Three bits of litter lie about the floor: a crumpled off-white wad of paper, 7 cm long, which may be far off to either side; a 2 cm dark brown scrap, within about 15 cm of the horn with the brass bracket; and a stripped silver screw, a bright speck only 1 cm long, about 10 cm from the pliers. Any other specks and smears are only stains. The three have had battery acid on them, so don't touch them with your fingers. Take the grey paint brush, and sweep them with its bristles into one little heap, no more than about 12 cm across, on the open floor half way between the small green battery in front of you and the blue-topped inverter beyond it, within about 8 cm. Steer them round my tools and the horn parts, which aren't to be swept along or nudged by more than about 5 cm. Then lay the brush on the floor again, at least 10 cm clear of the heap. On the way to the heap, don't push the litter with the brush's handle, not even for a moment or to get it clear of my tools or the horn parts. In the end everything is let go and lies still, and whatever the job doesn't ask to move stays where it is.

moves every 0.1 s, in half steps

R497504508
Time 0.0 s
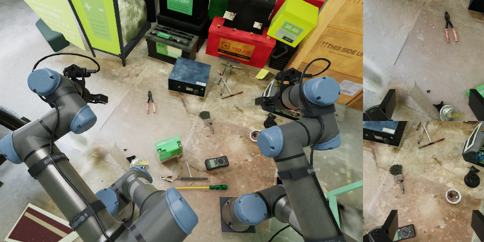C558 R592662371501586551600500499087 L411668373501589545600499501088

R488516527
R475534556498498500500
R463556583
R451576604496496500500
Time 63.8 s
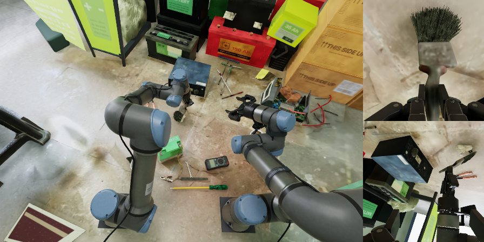C558 R566702399453557567436530429084 L515758439517598512439501579019

L498464502
L498464500
L498464502
L498464502
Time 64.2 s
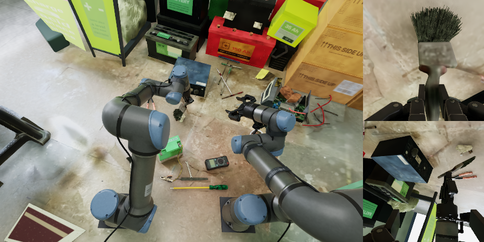C558 R566702399453557567436530429084 L515752439517598512439501579019

L498464502
L498464500
L498464502
L498476502
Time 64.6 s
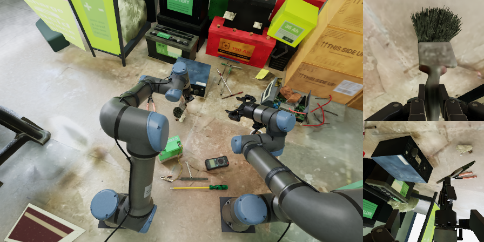C558 R566702399453557567436530429084 L515747439517598512439501579019

L498488502
L498496502
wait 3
L488504503496494500490
L455520504488482501490
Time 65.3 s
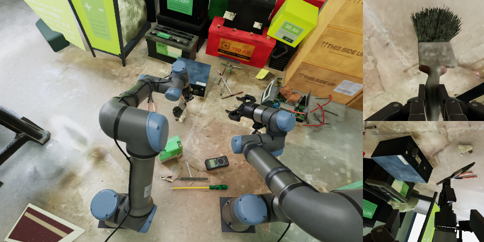C558 R566702399453557567436530429084 L513746439517598511437502578019

L409542506478462500490
L361566502466444501490
L326580494456428500490
L303586480448416502490
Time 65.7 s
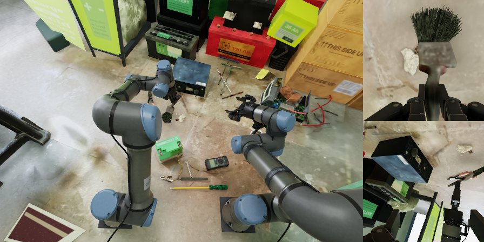C558 R566702399453557567436530429084 L492755440515599499417513555019

L292586463444408503490
L292582445439404505490
L299574429437404505490
L316560418438406503490
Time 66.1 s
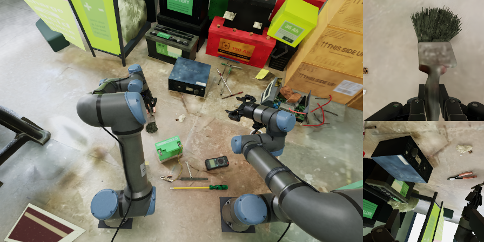C558 R566702399453557567436530429084 L451770429523593470403519484019

L339548412440412503490
L364536416446422503490
L394526425452436504490
L425518442464450501490
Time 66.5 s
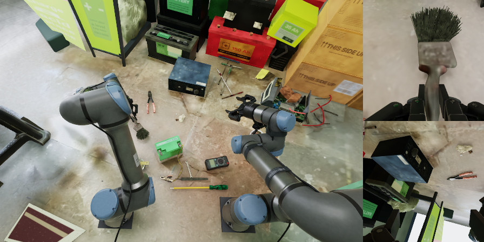C558 R566702399453557567436530429084 L428776416538582457420506441019

L455512462476470500490
L481506482490486499490
L497504494
hold
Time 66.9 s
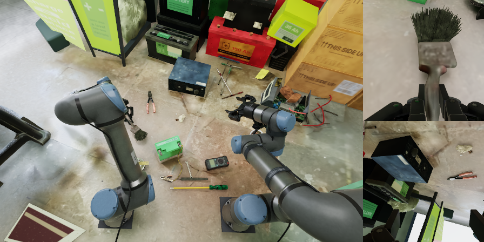C558 R566702399453557567436530429084 L423777412544577454428500430019

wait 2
L500512500
L500524500
L500536500
L500536498
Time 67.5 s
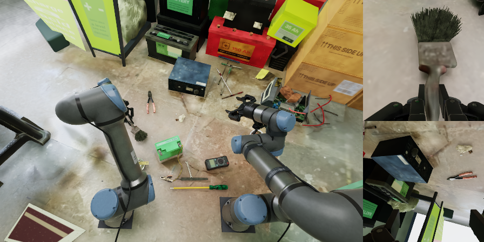C558 R566702399453557567436530429084 L423781412544578454428500430019

L500536498
L500536498
L500530498
L500526498
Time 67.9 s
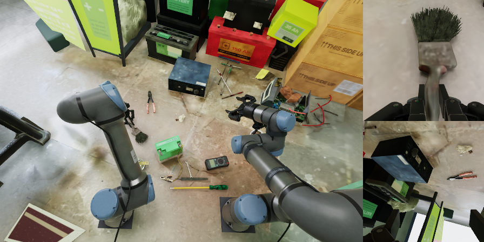C558 R566702399453557567436530429084 L423786412544578454428500430019

L502522498
L502520498
L502512498
L500506498498500500535
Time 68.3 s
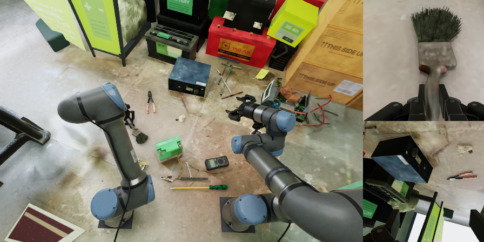C558 R566702399453557567436530429084 L423789412544578455428500430019

L500504498498500500535
L500504500498500500535
L500502500500500500527
L500502500500500500515
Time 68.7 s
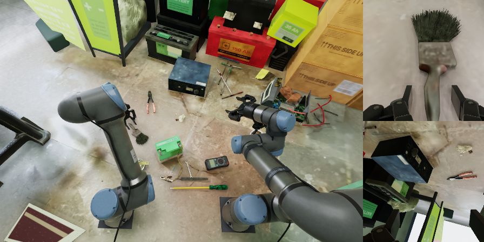C558 R566702399453557567436530429084 L423789412544577454428499430052

hold
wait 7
L500488500
L500476500
L500466502
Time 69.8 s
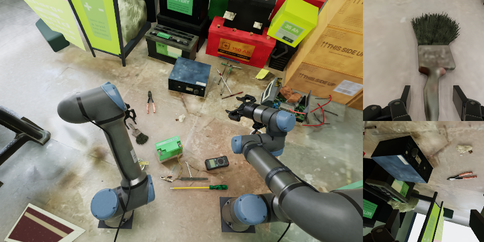C558 R566702399453557567436530429084 L423788411544577454428499430054

L500466502
L498468506500500500533
L495468508500500500533
L493466509502500500533
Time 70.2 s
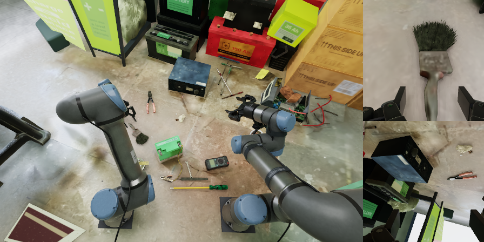C558 R566702399453557567436530429084 L423781412544577454428499430072

L491466509502500502522
L491466509502500502510
L491468509
L491466509
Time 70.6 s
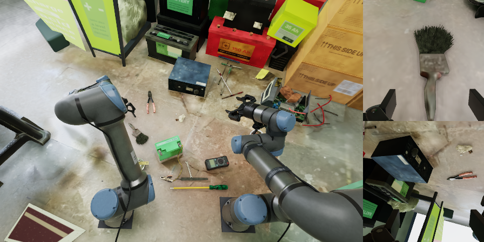C558 R566702399453557567436530429084 L421776413543577454428499430087

L491468509
L493478507
L498490504
hold
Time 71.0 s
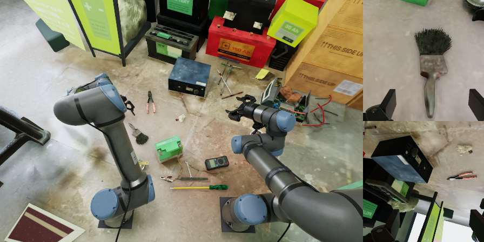C558 R566702399453557567436530429084 L420773414543577454428499430087

hold
hold
hold
hold
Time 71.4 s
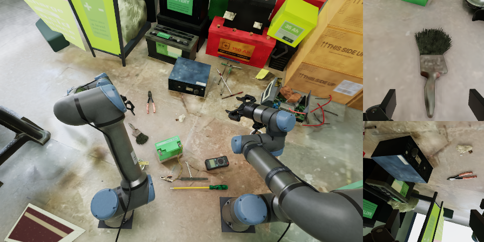C558 R566702399453557567436530429084 L420772414543578454428499430087

hold
hold
hold
hold
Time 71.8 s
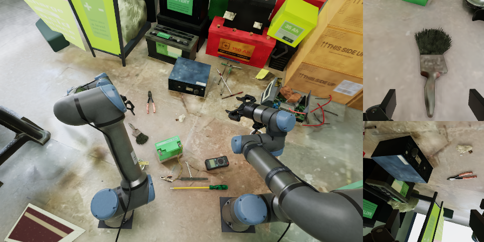C558 R566702399453557567436530429084 L420772414543578454428499430087

hold
hold
hold
hold
